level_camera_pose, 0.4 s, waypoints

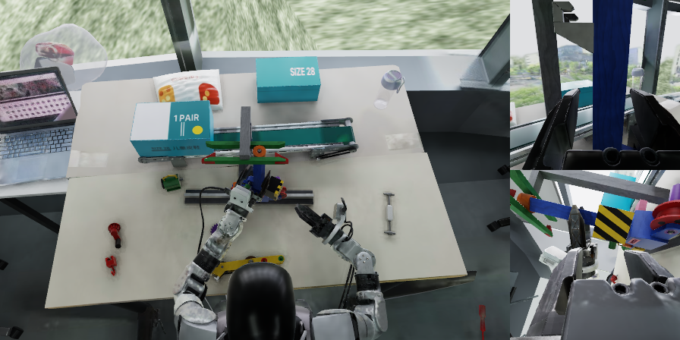R 103 934 343, -78 -18 60, -2 97 25, 38. L 0 873 434, 45 -25 86, 89 2 -46, 46. Camera 1063, -1 90 45, 100 2 0
R526734336422482560498597525038 L500718358545475586589502454046

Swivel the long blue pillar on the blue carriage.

L500718359545474586589502454000
